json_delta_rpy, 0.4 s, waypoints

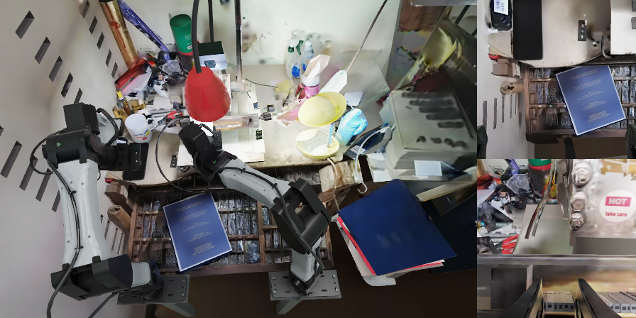R 429 62 146, 94 8 -33, 8 -100 -2, 24. L 278 277 198, 46 2 -89, 0 -100 -2, 98. Camera -152 -46 850, 54 1 -84, -2 -100 -2

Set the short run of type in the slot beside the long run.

{"right": {"position": {"x": -41.5, "y": -3.4, "z": 8.3}, "rotation": {"roll": 0.5, "pitch": -1.5, "yaw": 0.1}, "grip": 0.40}, "left": {"position": {"x": -0.1, "y": -0.1, "z": 0.1}}}
